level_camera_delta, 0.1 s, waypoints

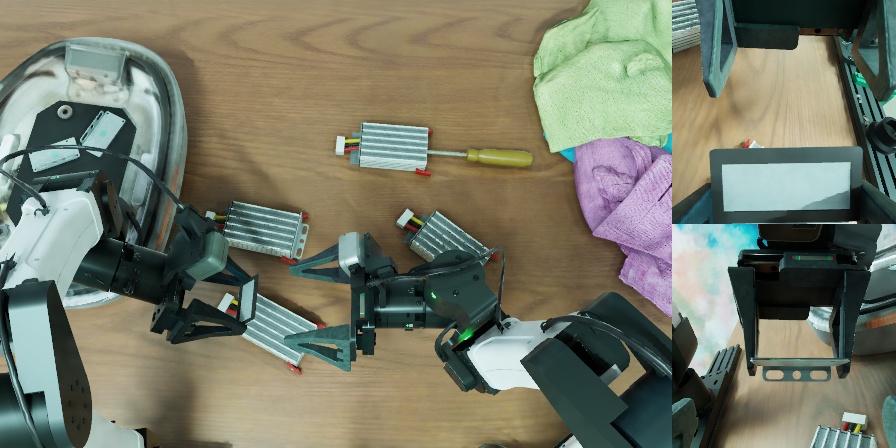R -39 755 168, -100 5 1, 2 34 94, 89. L -110 768 172, 88 44 -18, -1 -37 -93, 64. Camera 906, 1 94 33, 100 -1 0

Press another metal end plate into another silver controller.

R500500500501500499501 L505496497503500498495
